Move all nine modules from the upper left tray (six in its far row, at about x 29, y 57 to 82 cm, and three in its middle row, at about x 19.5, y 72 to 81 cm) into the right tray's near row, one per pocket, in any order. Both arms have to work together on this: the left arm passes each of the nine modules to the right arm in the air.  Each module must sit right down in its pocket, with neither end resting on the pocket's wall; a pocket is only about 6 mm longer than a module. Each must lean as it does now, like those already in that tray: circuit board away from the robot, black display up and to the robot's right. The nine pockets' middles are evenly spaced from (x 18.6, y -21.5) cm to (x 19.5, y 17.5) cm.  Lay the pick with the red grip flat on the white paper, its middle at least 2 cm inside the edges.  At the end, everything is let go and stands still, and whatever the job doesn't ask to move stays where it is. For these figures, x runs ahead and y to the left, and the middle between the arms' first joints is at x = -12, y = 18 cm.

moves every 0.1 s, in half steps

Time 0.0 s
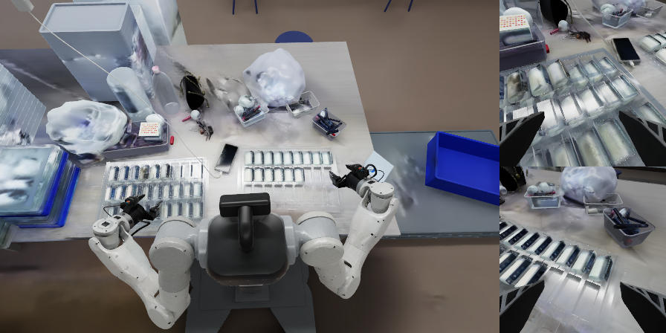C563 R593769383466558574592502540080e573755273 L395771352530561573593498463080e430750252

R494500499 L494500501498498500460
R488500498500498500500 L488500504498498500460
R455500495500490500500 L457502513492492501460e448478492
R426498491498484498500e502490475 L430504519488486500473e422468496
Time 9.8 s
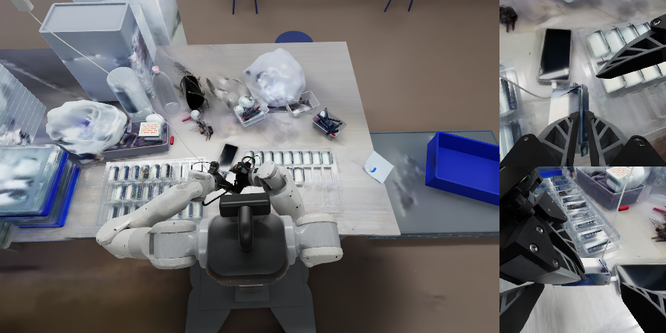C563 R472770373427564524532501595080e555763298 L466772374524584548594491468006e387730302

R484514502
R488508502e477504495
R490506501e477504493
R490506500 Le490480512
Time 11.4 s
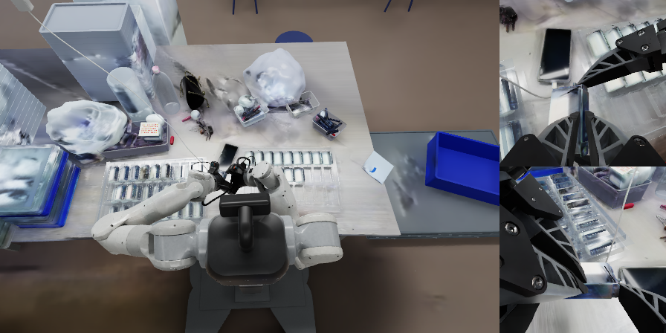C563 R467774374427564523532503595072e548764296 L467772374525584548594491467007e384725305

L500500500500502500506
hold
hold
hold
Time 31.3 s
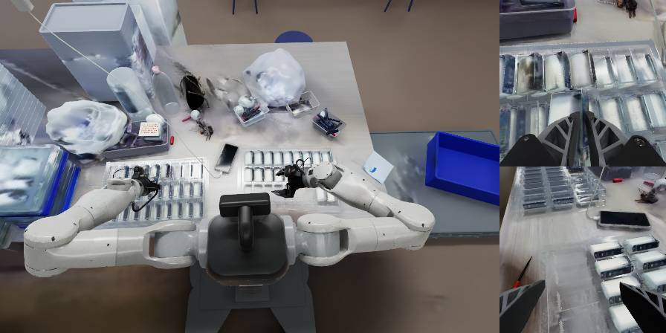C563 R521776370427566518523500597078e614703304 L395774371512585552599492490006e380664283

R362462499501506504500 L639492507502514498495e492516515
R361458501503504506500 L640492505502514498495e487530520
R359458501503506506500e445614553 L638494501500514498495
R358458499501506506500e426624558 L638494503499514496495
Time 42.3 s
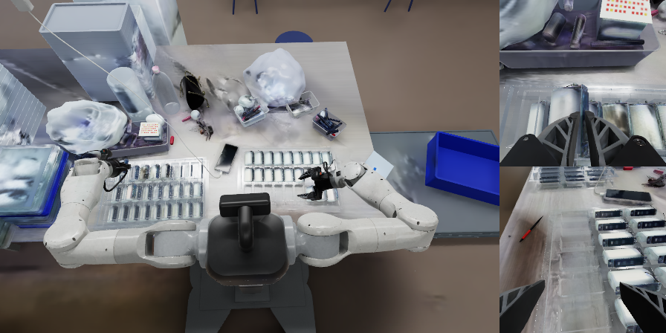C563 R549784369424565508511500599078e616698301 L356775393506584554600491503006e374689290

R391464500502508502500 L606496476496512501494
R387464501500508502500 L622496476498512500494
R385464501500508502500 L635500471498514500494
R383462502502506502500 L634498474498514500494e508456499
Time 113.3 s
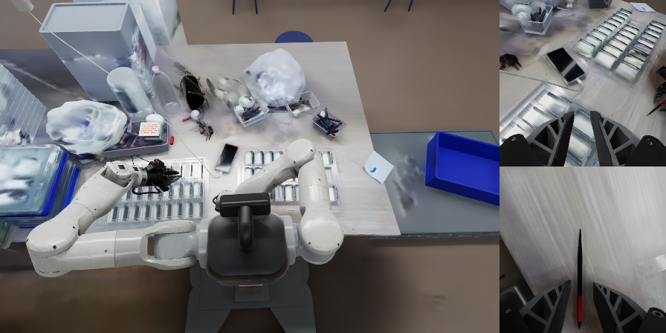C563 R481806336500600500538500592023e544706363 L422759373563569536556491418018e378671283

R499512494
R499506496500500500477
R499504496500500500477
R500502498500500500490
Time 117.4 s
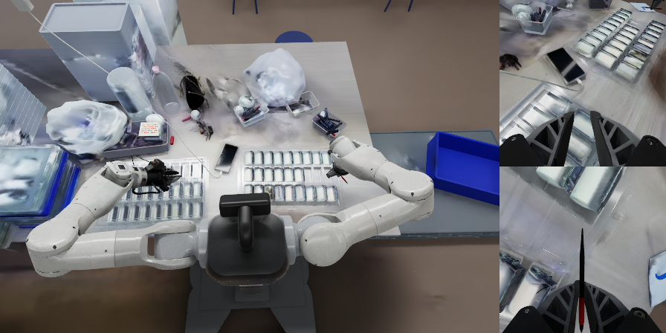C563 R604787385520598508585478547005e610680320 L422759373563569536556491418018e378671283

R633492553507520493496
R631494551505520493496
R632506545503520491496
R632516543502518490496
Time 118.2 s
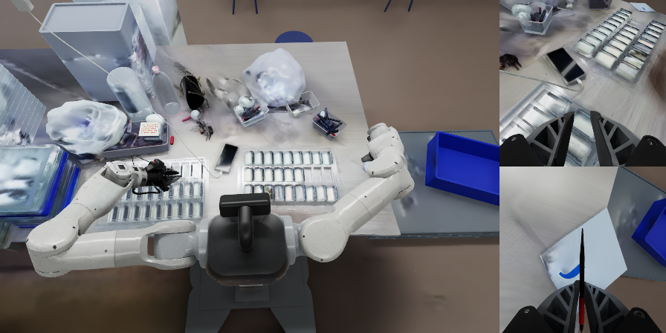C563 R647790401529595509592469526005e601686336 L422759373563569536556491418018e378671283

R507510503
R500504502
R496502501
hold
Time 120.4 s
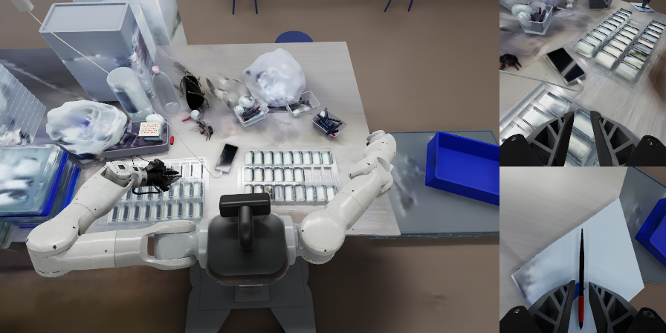C563 R652805403529595509592469526014e595703343 L422759373563569536556491418018e378671283

hold
hold
hold
hold
R498500498
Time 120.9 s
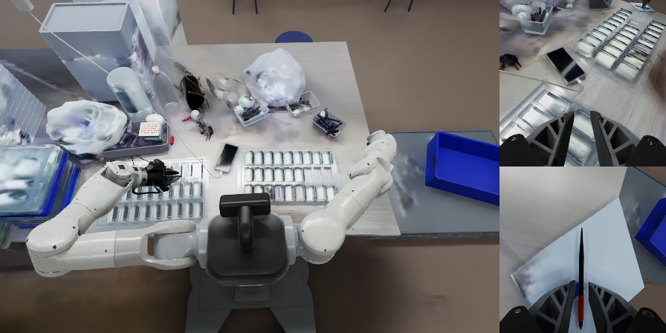C563 R652805403529595509592470526013e595702343 L422759373563569536556491418018e378671283

R496486499
R493474497
R491450497
R485434496
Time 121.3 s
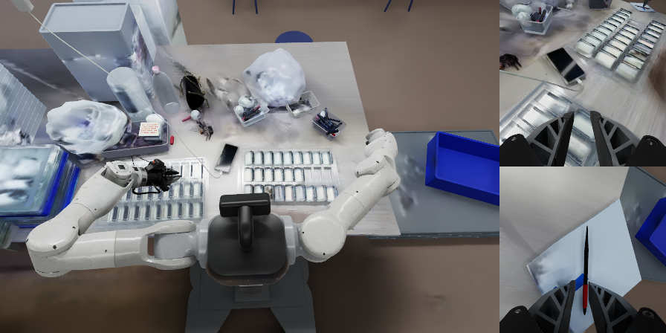C563 R649799402529595507591470527013e598695341 L422759373563569536556491418018e378671283

R486428500
R486434502
R492456501e518474473
R496476503e513490482
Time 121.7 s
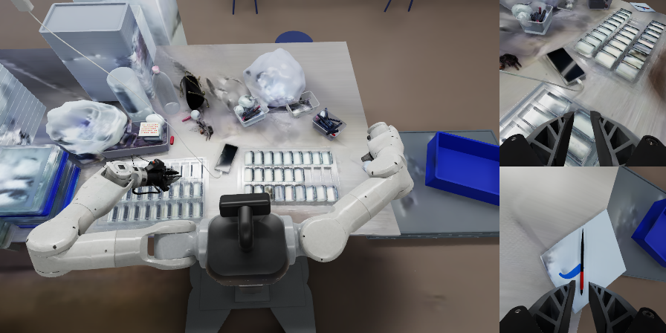C563 R647789402529595509591470526013e602686336 L422759373563569536556491418018e378671283

R500492498
R502498498
hold
hold
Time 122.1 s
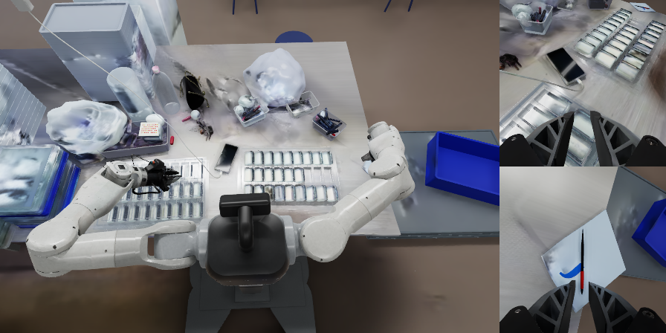C563 R646788402529595509592470526013e602686335 L422759373563569536556491418018e378671283

hold
hold
hold
hold
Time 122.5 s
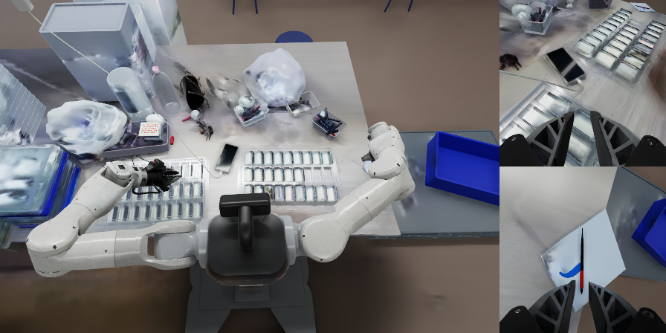C563 R647789402529595509592470526013e602686335 L422759373563569536556491418018e378671283

hold
hold
hold
hold
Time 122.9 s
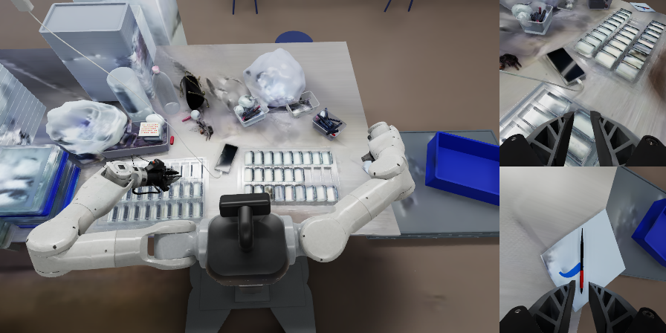C563 R647789402529595509592470526013e602686335 L422759373563569536556491418018e378671283

hold
hold
hold
hold
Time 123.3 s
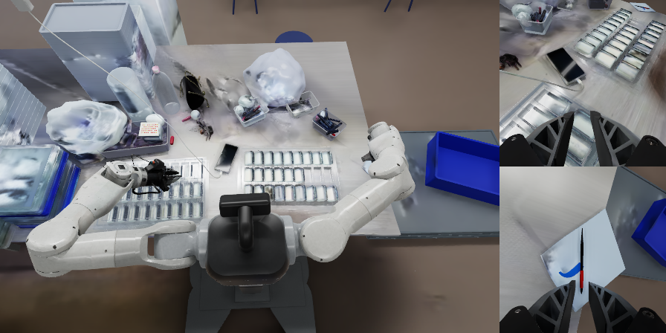C563 R647788402529595509592470526013e602686335 L422759373563569536556491418018e378671283

done
